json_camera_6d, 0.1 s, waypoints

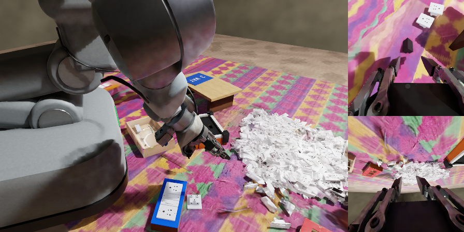R 166 122 754, 68 52 52, -25 -50 83, 40. L -122 -177 1462, 13 41 90, 98 10 -19, 56. Camera 663, 0 -86 -51
{"right": {"position": [0.166, 0.122, 0.754], "rotation": [-0.691, 0.693, 0.207, -0.253, -0.500, 0.828], "gripper": 0.040}, "left": {"position": [-0.122, -0.177, 1.462], "rotation": [0.170, -0.905, 0.389, 0.977, 0.104, -0.185], "gripper": 0.056}}

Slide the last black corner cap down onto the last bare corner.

{"right": {"position": [0.166, 0.122, 0.754], "rotation": [-0.696, 0.687, 0.208, -0.246, -0.501, 0.830], "gripper": 0.041}, "left": {"position": [-0.126, -0.174, 1.471], "rotation": [0.168, -0.903, 0.396, 0.979, 0.105, -0.175], "gripper": 0.057}}
